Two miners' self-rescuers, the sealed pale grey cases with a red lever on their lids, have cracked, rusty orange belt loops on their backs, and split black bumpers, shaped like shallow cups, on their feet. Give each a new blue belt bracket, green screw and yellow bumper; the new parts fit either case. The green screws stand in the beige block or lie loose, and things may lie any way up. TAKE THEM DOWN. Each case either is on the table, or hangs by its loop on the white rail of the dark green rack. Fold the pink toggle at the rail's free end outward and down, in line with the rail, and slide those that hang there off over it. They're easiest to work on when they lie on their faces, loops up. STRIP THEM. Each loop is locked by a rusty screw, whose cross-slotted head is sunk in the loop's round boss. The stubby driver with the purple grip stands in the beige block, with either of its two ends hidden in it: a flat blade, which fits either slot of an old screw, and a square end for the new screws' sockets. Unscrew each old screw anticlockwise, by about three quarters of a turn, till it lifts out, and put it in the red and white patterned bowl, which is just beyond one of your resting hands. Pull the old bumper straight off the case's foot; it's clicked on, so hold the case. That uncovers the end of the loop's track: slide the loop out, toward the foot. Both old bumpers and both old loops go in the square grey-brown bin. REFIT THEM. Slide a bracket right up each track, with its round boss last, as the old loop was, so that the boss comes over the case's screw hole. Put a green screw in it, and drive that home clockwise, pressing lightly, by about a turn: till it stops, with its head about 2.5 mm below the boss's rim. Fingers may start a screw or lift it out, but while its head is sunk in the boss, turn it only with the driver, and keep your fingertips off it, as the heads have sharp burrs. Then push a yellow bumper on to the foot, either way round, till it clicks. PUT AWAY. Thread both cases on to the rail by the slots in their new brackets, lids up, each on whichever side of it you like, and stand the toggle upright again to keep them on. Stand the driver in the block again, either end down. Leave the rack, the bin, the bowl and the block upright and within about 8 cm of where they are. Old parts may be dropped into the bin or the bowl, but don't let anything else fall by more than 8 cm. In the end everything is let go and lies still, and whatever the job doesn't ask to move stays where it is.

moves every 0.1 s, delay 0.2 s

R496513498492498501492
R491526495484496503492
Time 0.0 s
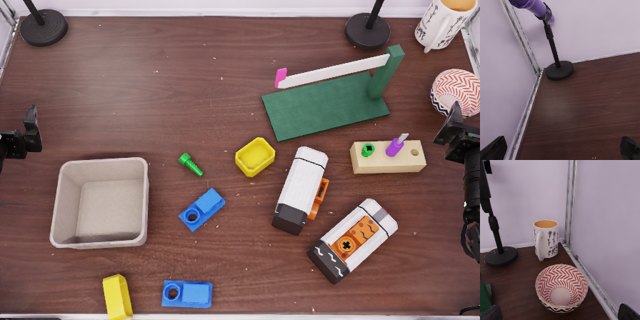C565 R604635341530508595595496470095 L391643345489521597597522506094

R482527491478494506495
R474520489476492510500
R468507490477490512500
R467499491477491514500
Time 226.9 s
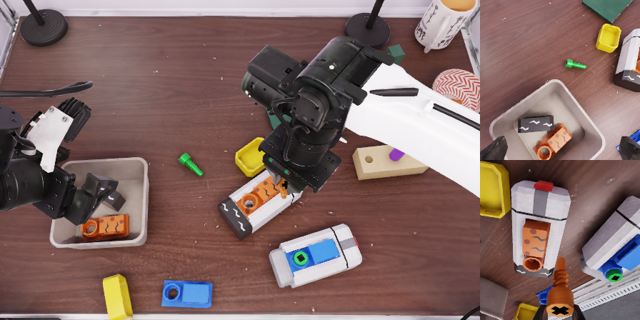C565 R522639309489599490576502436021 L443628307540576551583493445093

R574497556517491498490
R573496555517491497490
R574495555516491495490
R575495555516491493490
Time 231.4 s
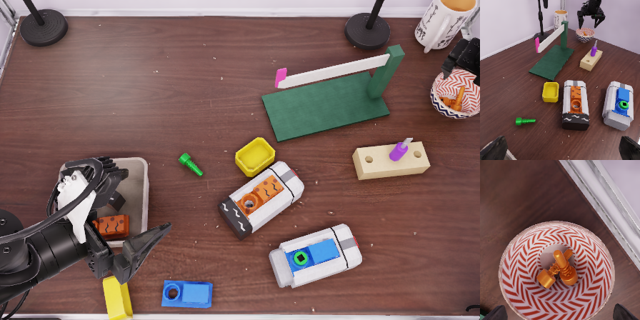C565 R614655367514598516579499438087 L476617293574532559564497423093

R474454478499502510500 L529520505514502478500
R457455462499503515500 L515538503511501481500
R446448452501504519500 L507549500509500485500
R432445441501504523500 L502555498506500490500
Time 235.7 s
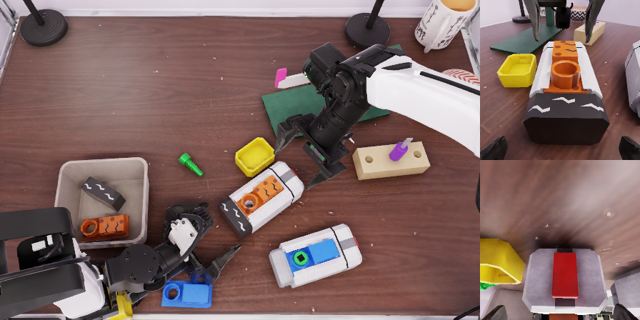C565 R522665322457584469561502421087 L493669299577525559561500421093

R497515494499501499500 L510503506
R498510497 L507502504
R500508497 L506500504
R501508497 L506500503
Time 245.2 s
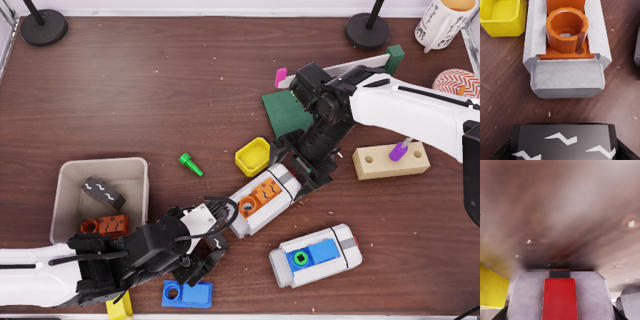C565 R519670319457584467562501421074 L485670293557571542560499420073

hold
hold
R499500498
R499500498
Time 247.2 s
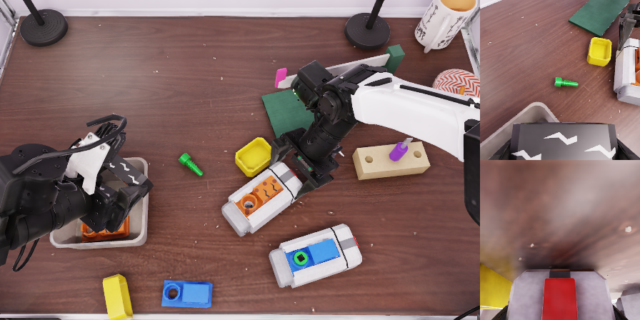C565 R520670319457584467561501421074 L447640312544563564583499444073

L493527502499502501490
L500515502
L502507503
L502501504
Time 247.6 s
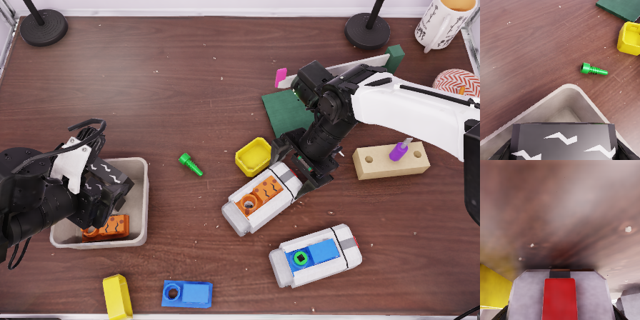C565 R520670319457584467561501421074 L442650312541565564584499446073

L502500503
L501501502
L501502502
L501502502
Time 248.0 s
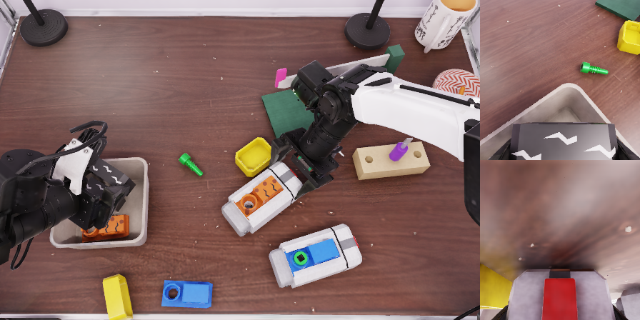C565 R520670319457584467561501421074 L442650313542564564584499446073

L501502501
hold
hold
hold
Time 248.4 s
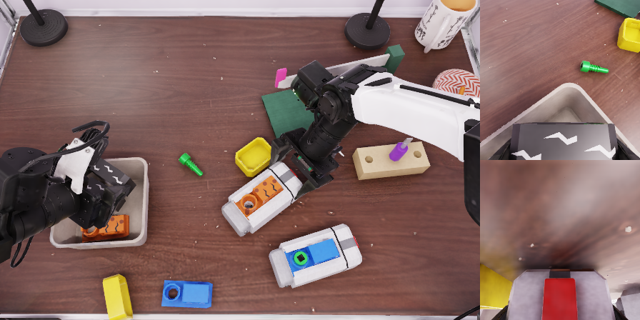C565 R520670319457584467561501421074 L443651313542565563583500444073

hold
hold
L500499500500499500522
L500499500500499500522
L500499500500499500521
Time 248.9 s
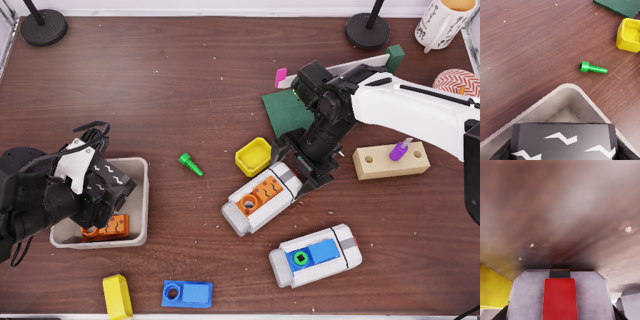C565 R520670319457584467561501421074 L443651313543565563583500444073

L499500500
L497501499499499501500
L496503498498499502500
L495496497497498503500
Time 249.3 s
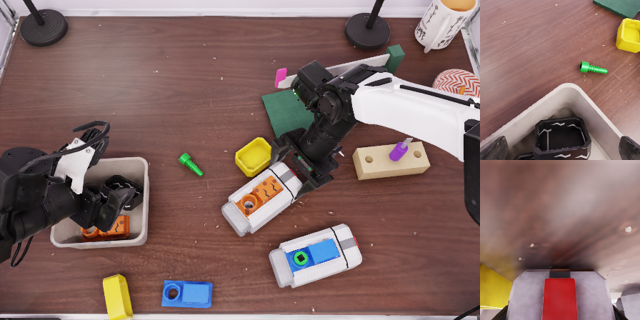C565 R520670319457584467561501421074 L443651313543565563583500444093

L494489495496498503500
L505477497497499502500
L515467499499499500500
L541476496498503499500
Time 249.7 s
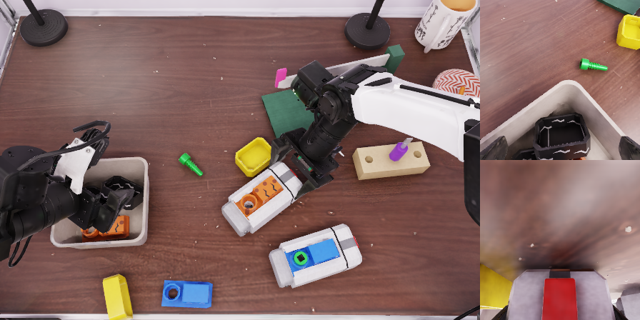C565 R520670319457584467561501421074 L442648313542567562583500444093

L562491490496507500500
L576511485492510504500
L580516484492511505500
L581510486494511504500
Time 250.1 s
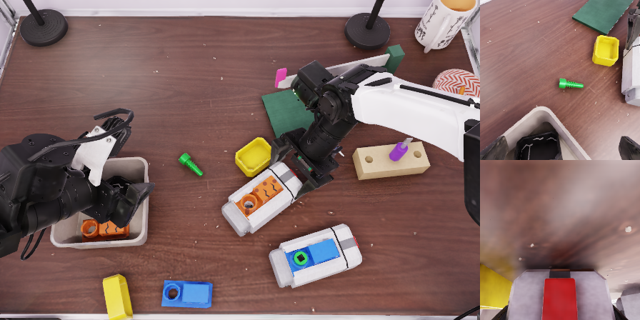C565 R520670319457584467561501421074 L460644310547569555576499435093

L583506487496511504500
L576505488497510503500
L567506488497509504500
L546505491498505503500
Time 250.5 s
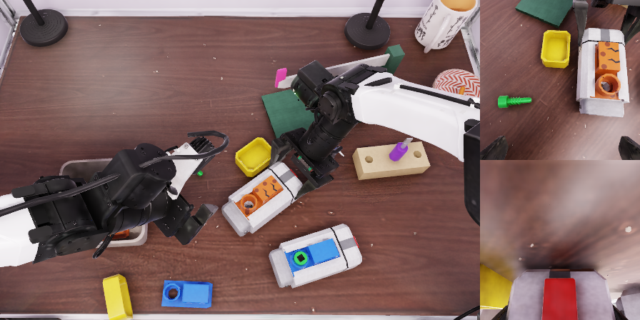C565 R520670319457584467561501421074 L487648306552574543565499424093

L531503493498503503500
L514502495499501503500
L505501496
L500502496499499503500
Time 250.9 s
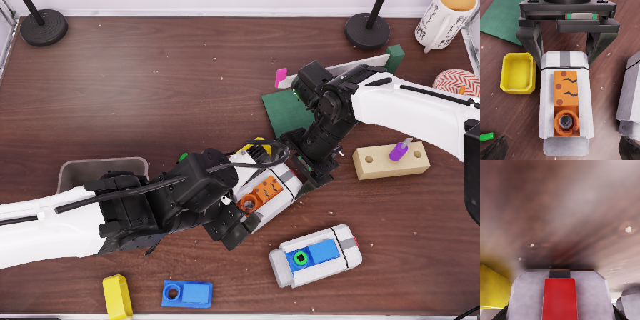C565 R520670319457584467561501421074 L501649305554575539560499420093

L498503496499499503500
L499502496
L499502496
L500502496
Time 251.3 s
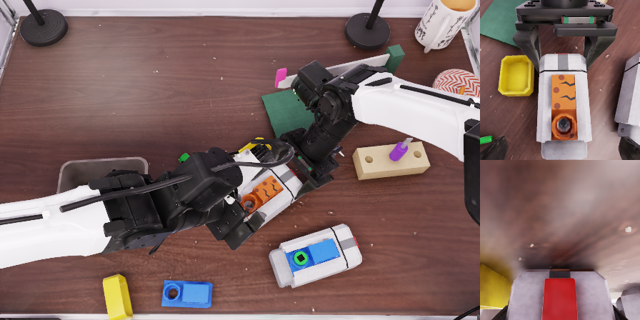C565 R520670319457584467561501421074 L501649305553575539560499420093

L499502498
L499502499
hold
hold
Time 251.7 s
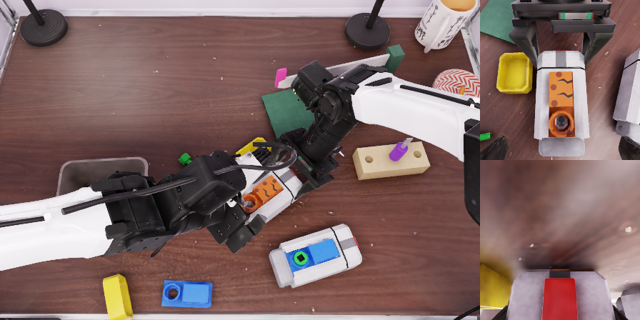C565 R520670319457584467561501421074 L501650304552576539561500420093

hold
hold
L504501504500500498462
L506503507501500498462
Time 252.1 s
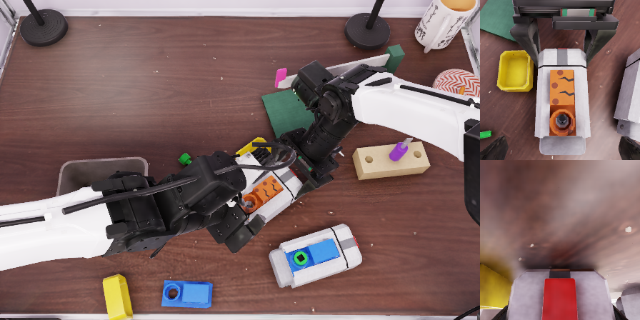C565 R520670319457584467561501421074 L500650304551577539561500421093

L513510512501500497476
L518515516501500497500
L520518519501500497500
L519519518501500497500
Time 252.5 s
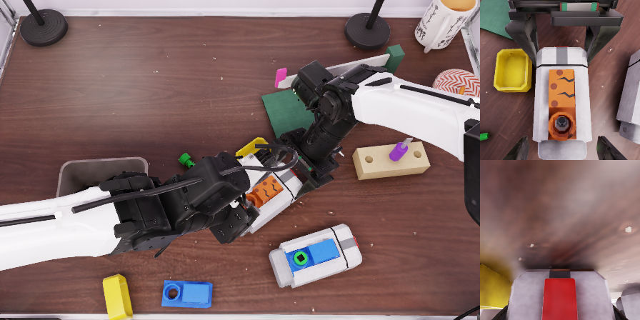C565 R520670319457584467561501421074 L502654305550577539561500421056

L513512515501500497500
L509506513501500497500
L506498510502500497500
L505494508502500496500
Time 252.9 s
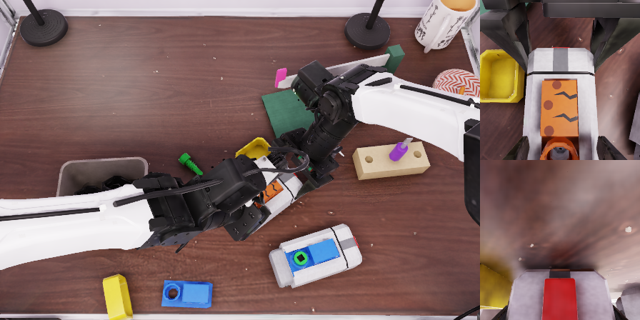C565 R520670319457584467561501421074 L506661308548579538562500421056

L504494507502500497500
L503495506501501497500
L503496506501501497500
L502496506501501497500
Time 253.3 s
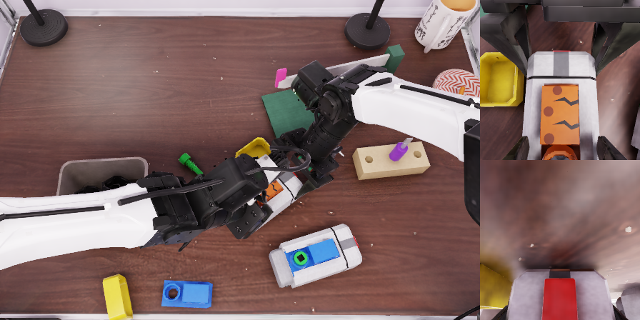C565 R520670319457584467561501421074 L507661308549578539562500421056

L502497505
L501498503
hold
hold
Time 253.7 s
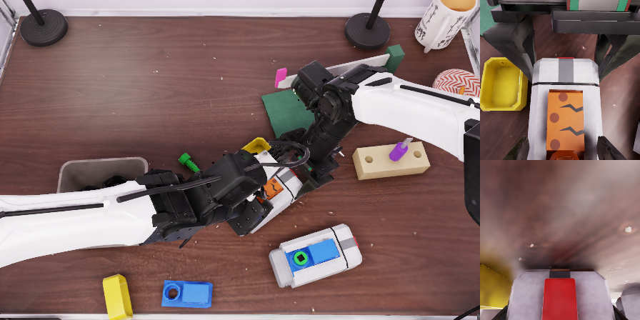C565 R520670319457584467561501421074 L507660310551576540563499422056

L499502498
L498502499
L498502499
L498502499
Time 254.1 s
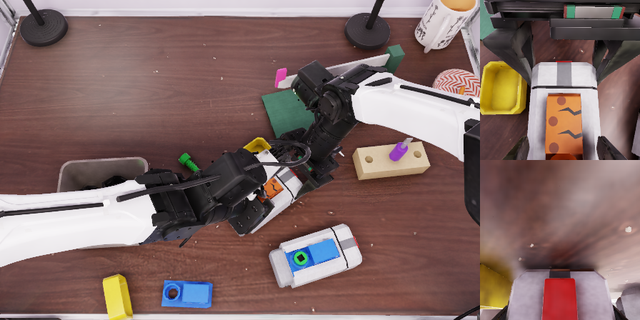C565 R520670319457584467561501421074 L508660310552576540561499421056

L498502499
L498502499
L498502499
L498502499500500501460
L498502499500500501460
L498502499500500501460
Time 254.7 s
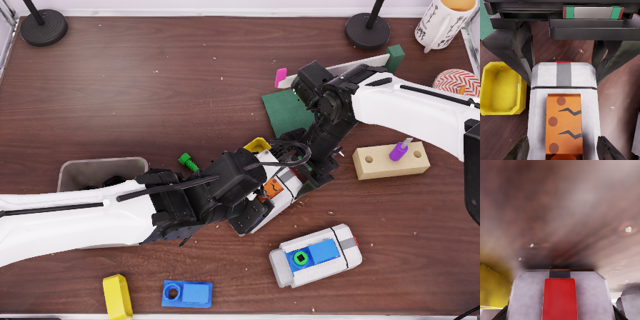C565 R520670319457584467561501421074 L508660310552576540561499421041

L498502499500499501472
L498501499500499501472
L498501500500499501472
L498501500
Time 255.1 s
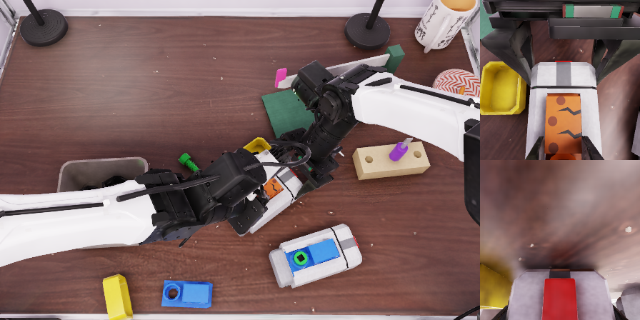C565 R520670319457584467561501421074 L508660310552576539561499421029

L498502500
L498502499
L498501499
L498502500
L498502500
L498501500
L498501499
L498501500
L498501500
L498501500
L498501499
L498501500
L497501498
L496500496
L490500492
L484500489
L479501485
L478501483
L478501484
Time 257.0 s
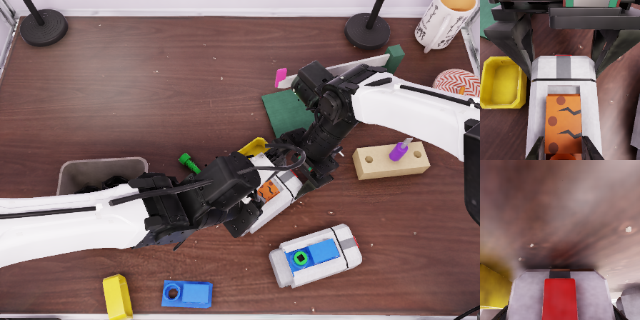C565 R520670319457584467561501421074 L504660308552576539561499421029

L478501483
L480501485
L481501486
L483501487
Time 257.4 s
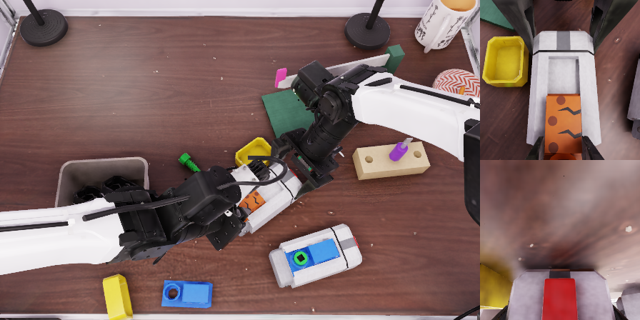C565 R520670319456584467561500421074 L498660302552576539561499421029

L484501487
L484501488
L484500488
L484501488
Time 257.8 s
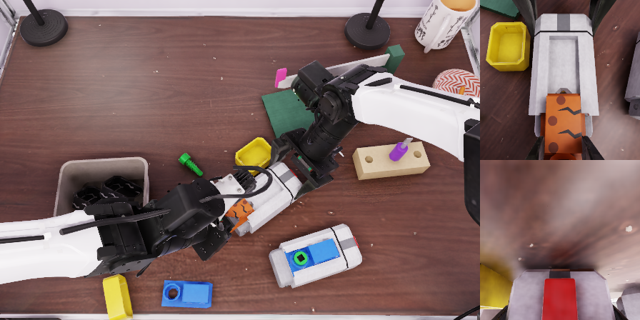C565 R520670319456584467561500421074 L493660299552576539561499421029

L484501488
L487501488
L490501487
L493501489
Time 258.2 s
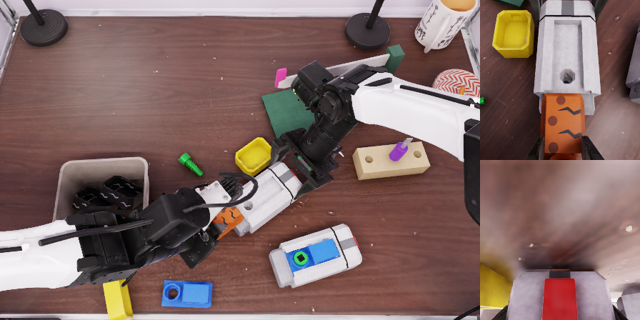C565 R520670319456584467561500421074 L488660296551576541562499422029

L496500490
L498500492
L500500493
L501500493
